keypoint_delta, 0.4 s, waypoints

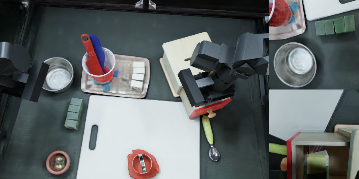R 237 705 252, -17 98 -7, -33 1 94, 32. L -310 661 268, 31 94 12, -27 21 -94, 42. Camera 796, 0 94 35, 100 0 0

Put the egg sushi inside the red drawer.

R503498501481499531502498471 L500500500501499504499501496
